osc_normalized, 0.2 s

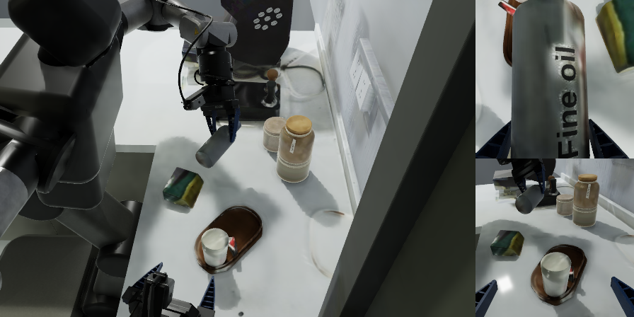R 266 -324 211, 25 93 -26, 97 -26 0, 100. L 320 124 152, 10 -61 -79, -75 48 -47, 60. Camera 373 -691 912, -1 70 -72, 100 2 0

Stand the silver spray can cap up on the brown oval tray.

[0.000, 0.000, 0.000, 0.000, 0.000, 0.000, -0.99, 0.036, -0.107, -0.034, -0.025, -0.223, -0.235, 0.24]
